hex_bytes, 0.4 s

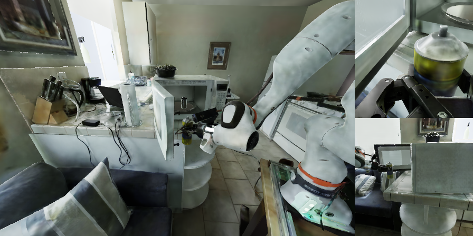R 57 326 585, -56 29 78, 81 1 58, 58. Camera 727, 1 42 91, 100 -1 0

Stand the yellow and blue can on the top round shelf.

2DEA077B66F67EC80ACB3
